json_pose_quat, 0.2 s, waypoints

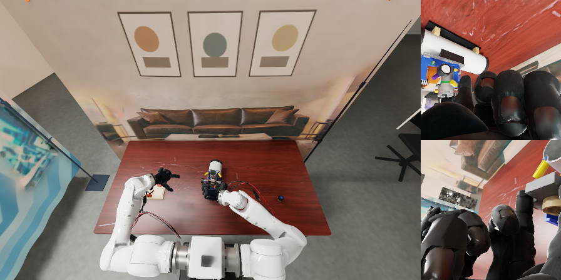R 424 -7 260, 92 -12 -37, -11 -99 5, 25, tips -53 -136 168, -25 -166 160, -30 -151 102, -14 -149 95, -2 -130 70. L 412 254 246, -14 -40 -91, 94 -34 0, 73, tips -57 112 204, -35 196 198, -1 133 118, 2 131 100, 14 126 83. Camera -71 -30 1282, 63 4 -77, 4 -100 -2
{"right": {"position": [0.424, -0.007, 0.260], "rotation": [0.050, 0.827, -0.031, 0.559], "gripper": 0.025, "thumb": [-0.053, -0.136, 0.168], "index": [-0.025, -0.166, 0.160], "middle": [-0.030, -0.151, 0.102], "ring": [-0.014, -0.149, 0.095], "little": [-0.002, -0.130, 0.070]}, "left": {"position": [0.412, 0.254, 0.246], "rotation": [0.126, 0.800, 0.559, -0.176], "gripper": 0.073, "thumb": [-0.057, 0.112, 0.204], "index": [-0.035, 0.196, 0.198], "middle": [-0.001, 0.133, 0.118], "ring": [0.002, 0.131, 0.100], "little": [0.014, 0.126, 0.083]}}

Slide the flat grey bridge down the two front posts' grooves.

{"right": {"position": [0.423, -0.002, 0.255], "rotation": [0.048, 0.826, -0.030, 0.560], "gripper": 0.017, "thumb": [-0.053, -0.136, 0.167], "little": [-0.003, -0.130, 0.070]}, "left": {"rotation": [0.127, 0.800, 0.559, -0.176], "gripper": 0.076, "index": [-0.034, 0.196, 0.198]}}
